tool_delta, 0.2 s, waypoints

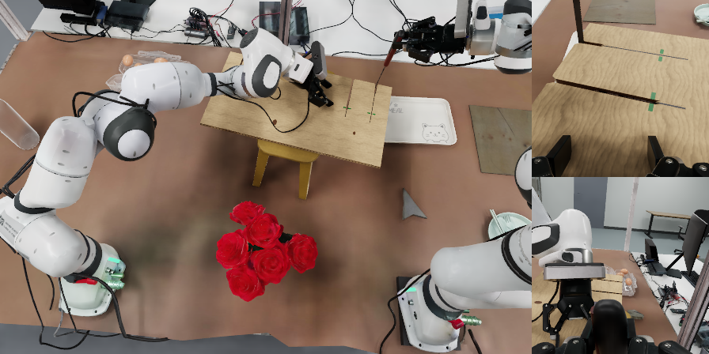R 382 730 788, -91 31 28, 25 -14 96, 31. L 224 939 763, 74 67 0, 0 0 -100, 71. Camera 1196, 2 90 44, 100 -2 0

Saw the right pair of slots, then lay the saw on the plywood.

R501497501498500500469 L489498508499499500499
